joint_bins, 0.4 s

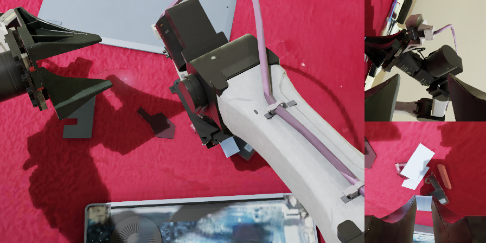R joints 28 124 98 -51 6 0, 392 -29 30, 25 1 -97, 45 -89 10, 20. L joints 12 115 66 19 73 -87, 439 135 161, 44 -89 -14, 45 8 89, 65. Camera 158 12 702, 35 2 -94, 1 -100 -2

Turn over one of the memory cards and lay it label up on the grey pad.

116 104 108 155 80 107 20 124 133 127 131 129 138 194
